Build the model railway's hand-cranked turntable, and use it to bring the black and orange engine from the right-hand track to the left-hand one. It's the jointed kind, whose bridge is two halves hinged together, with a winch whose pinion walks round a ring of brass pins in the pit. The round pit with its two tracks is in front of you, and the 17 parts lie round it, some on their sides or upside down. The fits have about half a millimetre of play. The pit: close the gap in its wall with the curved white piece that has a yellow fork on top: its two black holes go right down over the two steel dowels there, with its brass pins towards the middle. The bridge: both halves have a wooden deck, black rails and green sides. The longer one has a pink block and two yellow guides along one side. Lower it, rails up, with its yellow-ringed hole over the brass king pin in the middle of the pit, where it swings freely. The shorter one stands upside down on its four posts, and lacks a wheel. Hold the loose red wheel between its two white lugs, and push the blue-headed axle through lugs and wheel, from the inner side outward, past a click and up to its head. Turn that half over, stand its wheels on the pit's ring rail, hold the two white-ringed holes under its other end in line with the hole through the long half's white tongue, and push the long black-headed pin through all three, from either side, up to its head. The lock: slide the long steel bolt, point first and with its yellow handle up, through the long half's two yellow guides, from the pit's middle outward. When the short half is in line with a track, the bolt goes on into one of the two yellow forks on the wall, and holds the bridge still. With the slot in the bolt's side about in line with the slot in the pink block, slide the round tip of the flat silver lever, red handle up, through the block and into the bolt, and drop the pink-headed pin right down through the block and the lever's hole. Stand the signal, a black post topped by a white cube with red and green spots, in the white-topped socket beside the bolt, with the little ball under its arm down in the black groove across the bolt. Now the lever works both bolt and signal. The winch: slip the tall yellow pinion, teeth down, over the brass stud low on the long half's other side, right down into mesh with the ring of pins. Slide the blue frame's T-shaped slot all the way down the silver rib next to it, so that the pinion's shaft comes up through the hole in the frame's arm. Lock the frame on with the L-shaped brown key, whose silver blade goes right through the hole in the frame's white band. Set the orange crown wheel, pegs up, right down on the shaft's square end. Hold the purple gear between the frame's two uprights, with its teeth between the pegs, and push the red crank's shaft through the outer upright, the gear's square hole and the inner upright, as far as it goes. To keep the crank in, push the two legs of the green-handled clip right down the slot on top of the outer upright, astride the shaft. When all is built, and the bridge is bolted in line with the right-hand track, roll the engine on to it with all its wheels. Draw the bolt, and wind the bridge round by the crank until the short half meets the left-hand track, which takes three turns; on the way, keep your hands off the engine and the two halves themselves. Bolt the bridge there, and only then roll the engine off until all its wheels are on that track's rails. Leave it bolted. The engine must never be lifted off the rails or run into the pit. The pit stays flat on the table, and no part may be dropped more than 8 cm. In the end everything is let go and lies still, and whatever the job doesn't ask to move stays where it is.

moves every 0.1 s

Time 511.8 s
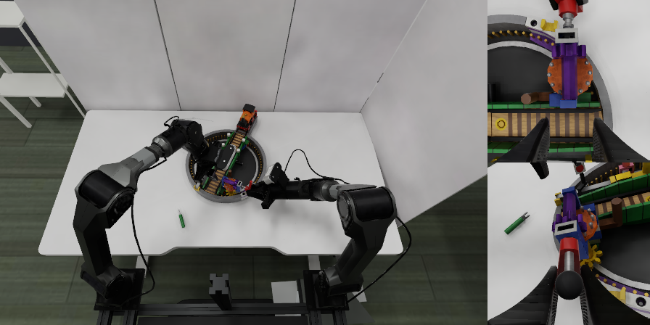C560 R507713350414545522538531587016 L479708359530595491461504408032

L503501501
hold
hold
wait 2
L501505500
L502510500
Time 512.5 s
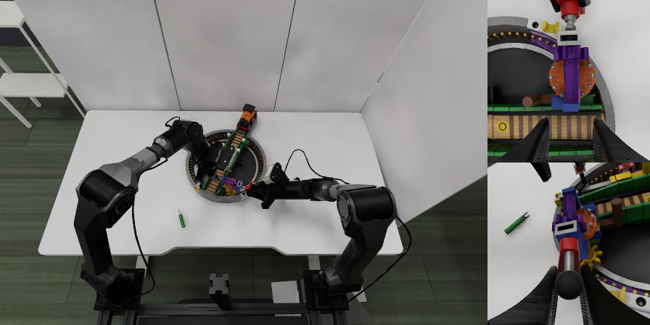C560 R507713350414545522538531587016 L480709359531595491460505408032

L503513499
L501511498
L500510498
L500510498
L500511498
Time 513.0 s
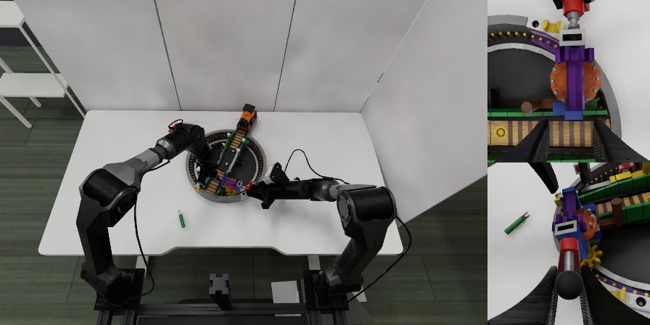C560 R507713350414545522538531587016 L481712359531595492460505408032

L501512498
L500510497
L500508497
L499506497
L499504498
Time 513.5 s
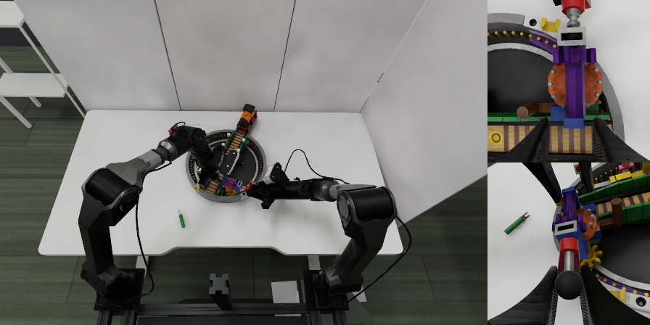C560 R507713350414545522538531587016 L482715359531595492460505408032

L499503498
L498503498
L498502498
L498502498
L499502498
L499501499
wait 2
L500500499500500500492
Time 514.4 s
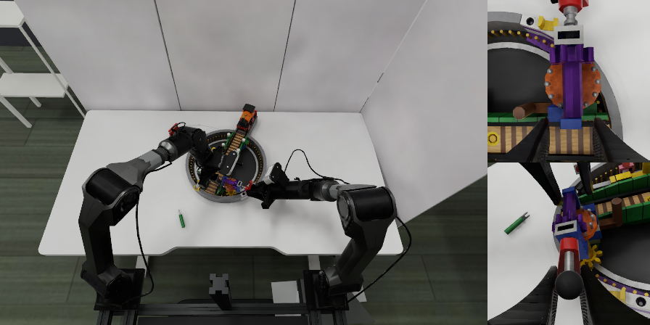C560 R507713350414545522538531587016 L482716359530595491460504408030

L499500499500500500492
L500500500500500500485
L500499500500500499485
L500499501500500499488
L500499501500500500491
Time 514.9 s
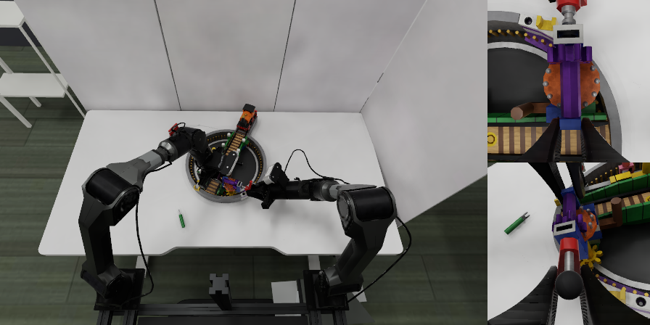C560 R507713350414545522538531587016 L482716359530595491460504408014

L500499500500500500495
L500499500500500500495
L500499500500500500495
hold
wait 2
R500500500506500498490 L500499501500500500487
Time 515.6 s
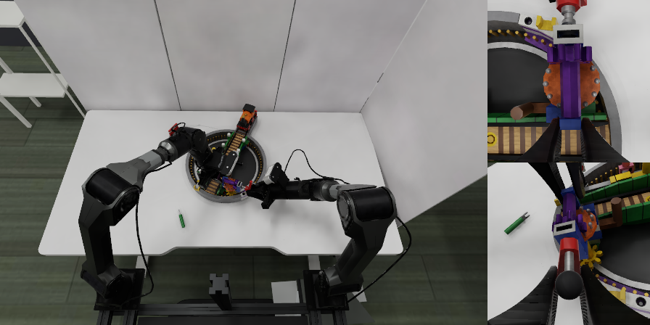C560 R507713350414545522538531587016 L482716359530595491460504408014

R499499500513500495490 L501499501
R498499500512501495490
R498499500509501496490
R498500500498501501490 L501499501
R499501500490500504490
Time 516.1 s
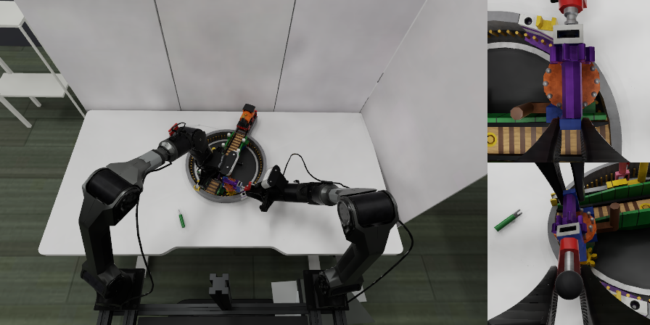C560 R506713349415546527541522589016 L482716359530595491460504408014

R499501501484500507490
R498501502482498508490 L501499500
R497499502488498506490 L501499500
R497498502494498503490
R498498502504498498490 L501500500
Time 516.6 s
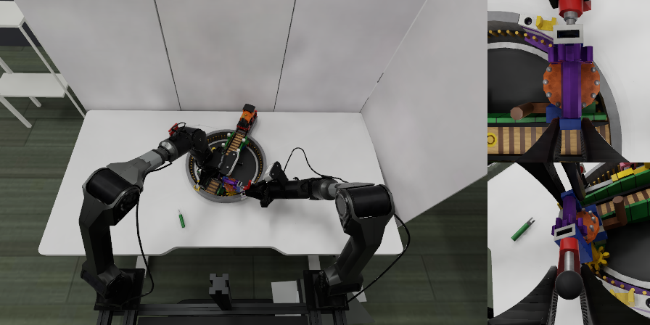C560 R506713350412544520538540583016 L482716359530595491460504408014

R498498502511499496490 L502500500
R498499502517499493490
R498500501519500492490
R497501501514500494490
R498501501508499497490
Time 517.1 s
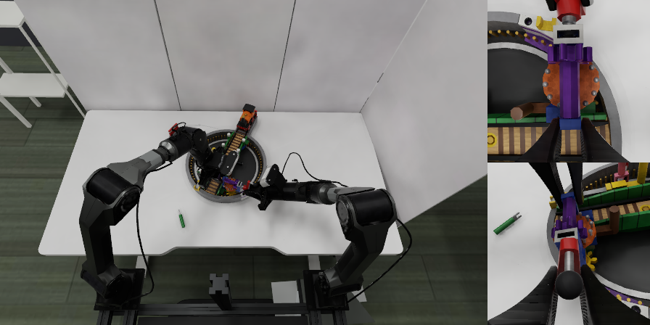C560 R505713350416546528541521589016 L482716359530595490460503408014

R499501501497499501490
R500501500489499504490
R500500501484499506490
R499499500482498508490
R499499499487498506490
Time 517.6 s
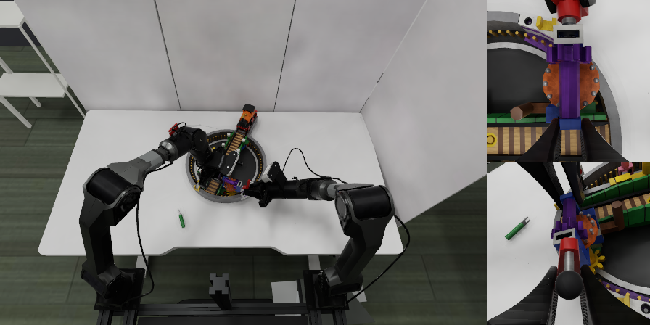C560 R505713350413544521539537585016 L482716359530595490461503408014

R498499498493498503490
R498499499504498499490
R498500500512498496490
R499500501511499496490
R500500500507499497490
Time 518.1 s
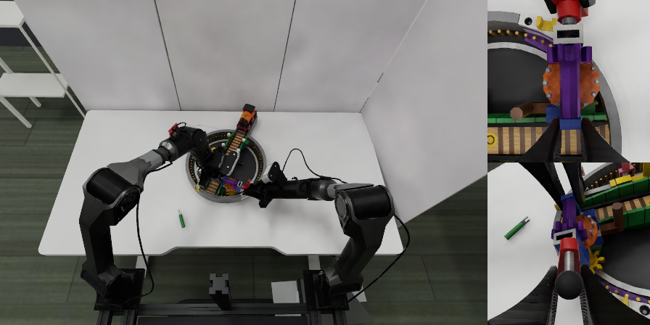C560 R505713350413544522539532586016 L482716359530595490461503408014

R500500500503500498490
hold
hold
hold
hold
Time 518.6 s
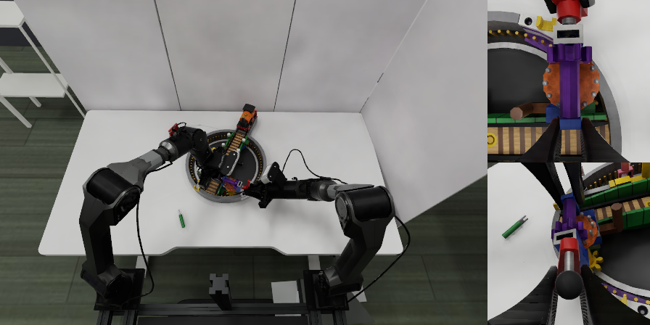C560 R505713350414545523539530587016 L482716359530595490461503408014

hold
hold
R500500500506500497505 L500500499500500500505
R500500500511501495500 L501500499
R499500500510500496500
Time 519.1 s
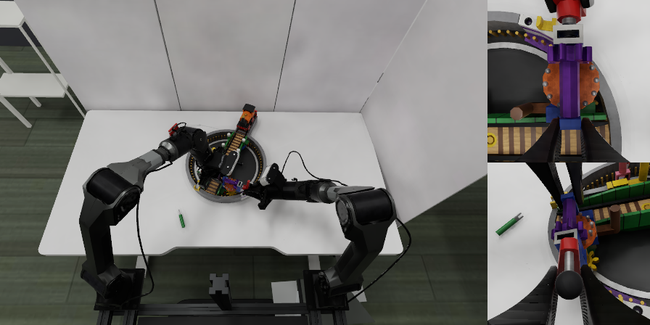C560 R505713350416546527541523589016 L482716359530595490461503408014

R498499499506500498500
R497500499496500502500
R498501499488500505500
R497501500483499507500
R497501501480499509500
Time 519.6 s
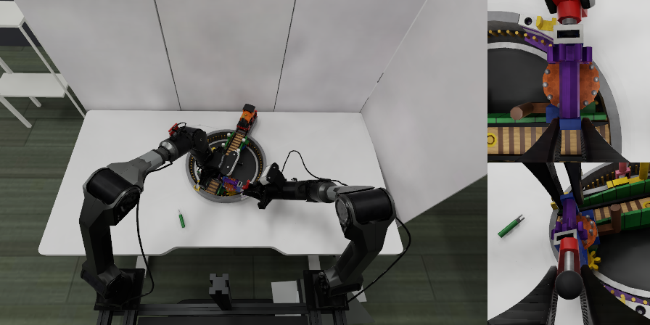C560 R505713350414546524540530587016 L482716359530595490460503408014

R497500502485499506500
R497499502491499504500
R496499503502499500500 L501500499
R496498503509500497500
R495499502515500494500
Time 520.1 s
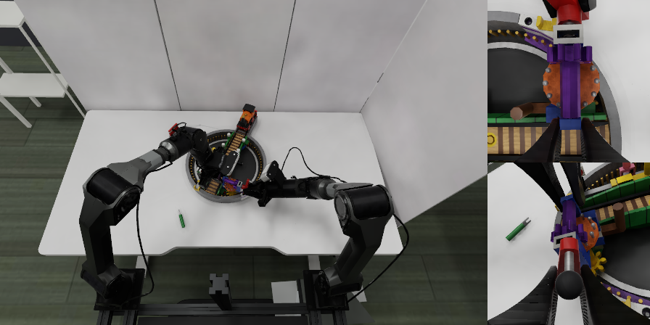C560 R504713351414545522539532586016 L482716359530595491461503408014

R496500501517500493500 L501500499
R496501501512500496500 L501500499
R496502501505500498500 L502500499
R497501501495500502500
R498501501488500505500
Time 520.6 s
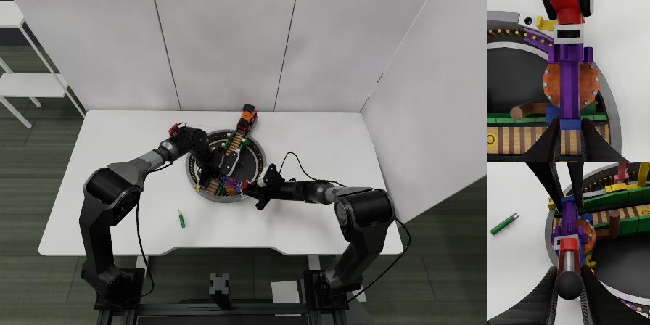C560 R504713351416547528541521589016 L482716359530595491461503408014

R498500501482500508500
R498499501480499509500
R498499500485499507500
R497499499491499504500
R498499500502499500500
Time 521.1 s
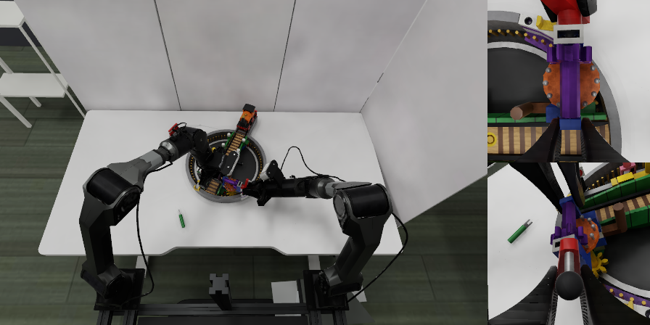C560 R504713351413545520539538584016 L482716359530595491461503408014

R498500501509500497500
R499500501508500497500
R499500500505500498500
hold
hold
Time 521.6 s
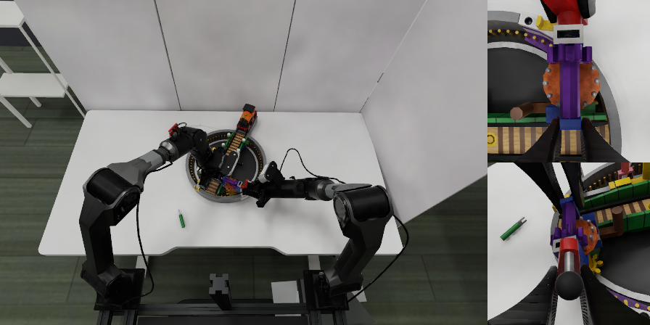C560 R503713351414546523540530587016 L482716359530595491461503408014

hold
R499500500500500500514 L500500500500500499514
R499500500500500500514 L500500500500500499514
R499500500500500500509 L498500501500500500509
L488502504
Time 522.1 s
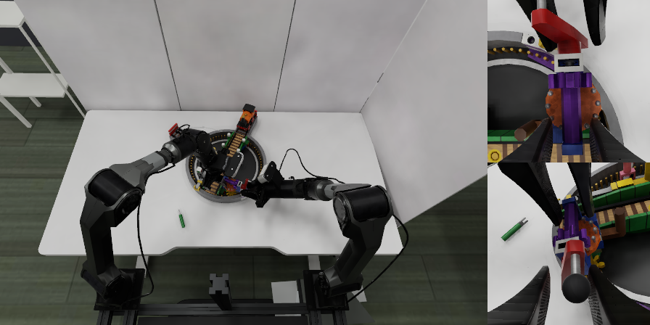C560 R503713351414545523539530587028 L486715357533594491459506409027

L486502505499498503500
L488502504499499503500
L491502502
L494501500
L498501498
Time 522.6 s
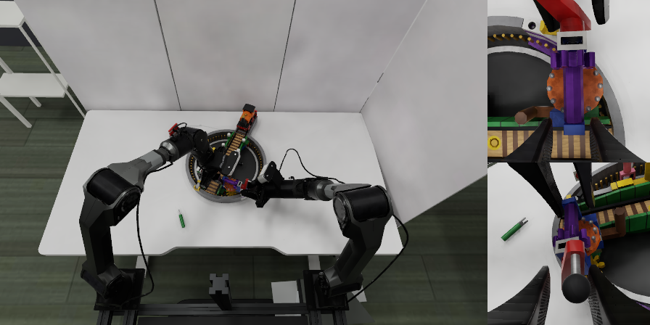C560 R503713351414545523539530587028 L483716359531595491460505408027

hold
hold
hold
R510499496 L498489500
R520499492 L496478501
R528494482500502500500 L492471498501499502500
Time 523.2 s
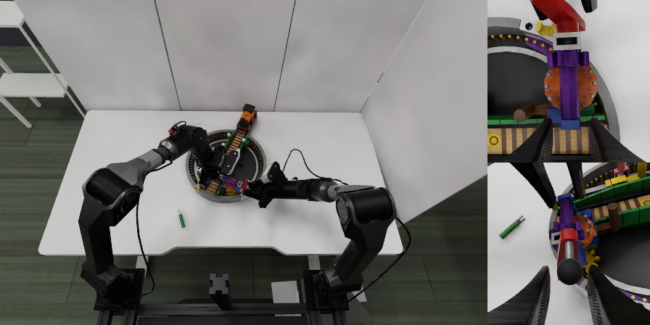C560 R507713350415546525541530586028 L482713358530595490459504409027

R530488475500504501500 L489468494503499504500
R527485472501504501500 L488471491504499505500
R526481472502506502500 L488483484505500509500
R525479471502507502500 L488494478506501513500
R522480472501507502500 L487503476506501514500
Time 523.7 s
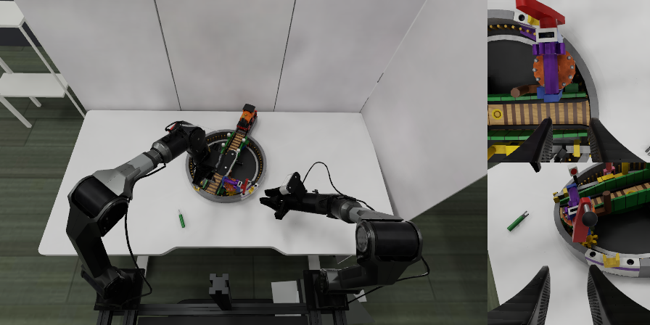C560 R519705340418545535550527583028 L477705354519598497458505409027

R509487488499501501500 L483508472507502517500
R497494505497495501500 L479510471510502518500
R489499515496492500500 L478511471512504519500
R486502519496491501500 L478512473514505519500
R489503511496493501500 L479512476515507517500
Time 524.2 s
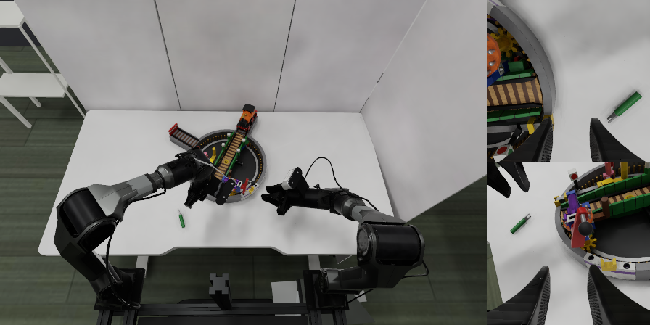C560 R518703343417545531547529584028 L467709341491599509451503413027

R493503504497496501500 L480512478516509516500
R496501499498497501500 L481513481516511515500
R497501499 L483513483515512514500
R497501499 L485513484515514512500
R497500499 L486513485514515511500
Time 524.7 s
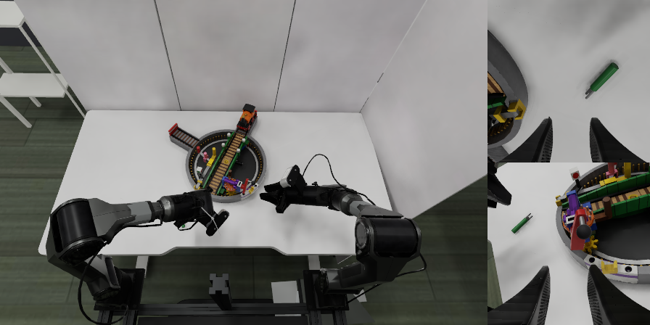C560 R517704344416545529545530584028 L458715332472591531436507423027

R498500499 L488513486514517510500
L489514487513518510500
L491514487512519510500
L492514488511519510500
L493516488509520510500
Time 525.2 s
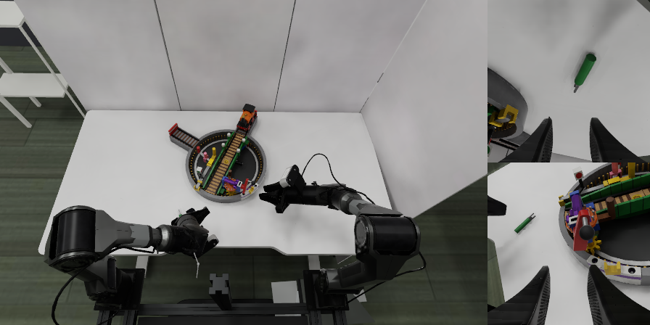C560 R517704343415545527544531584028 L452719327469579554418507443027

L493518488508520510500
L496514492505514507500
L498515495503511506500
L498515496502509506500
L497517496502508506500
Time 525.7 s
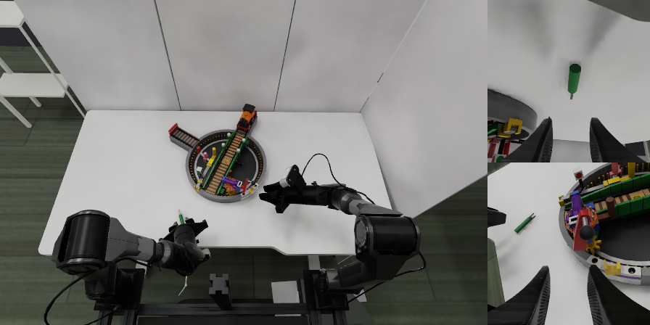C560 R517704343415545527544531584028 L450724325472571564409501459027

L497515496501507505500
L498513499500505503500
L498512500499503502500
L498512501
L497513502
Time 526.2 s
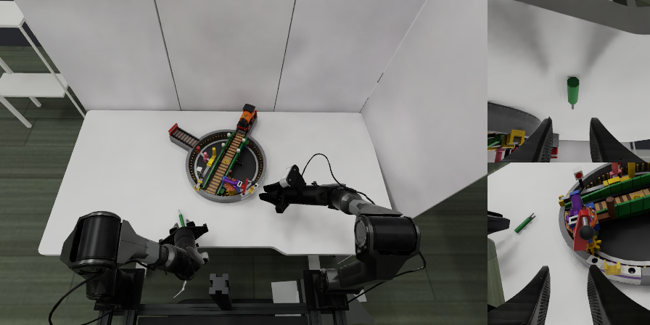C560 R517704343415545527544531584028 L450728325473570566407499463027

L496511502
L496508501
L497506499
L497505499
L497505498
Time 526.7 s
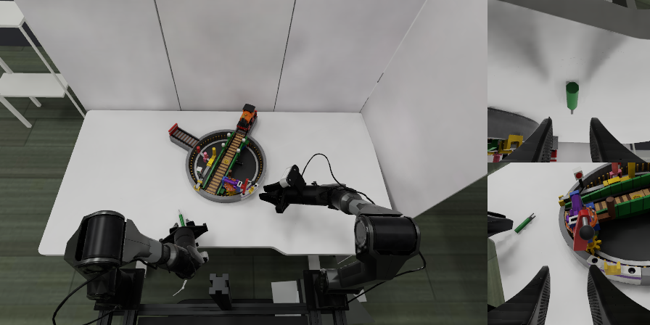C560 R517704343415545527544531584028 L449729326473570566407499463027

L497504499
L498503499
hold
hold
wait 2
L499505503
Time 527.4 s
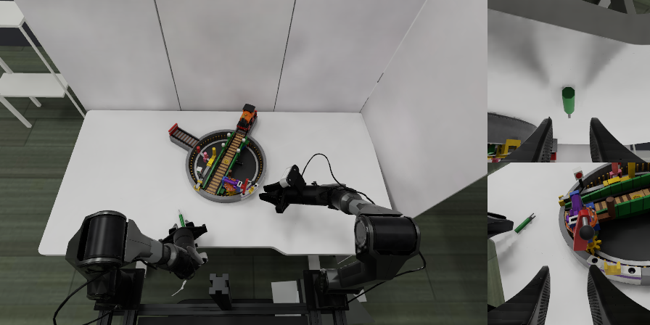C560 R517704343415545527544531584028 L449730325473570566407498464027

L499509505
L499511506
L499508504
L499507503
L499507503
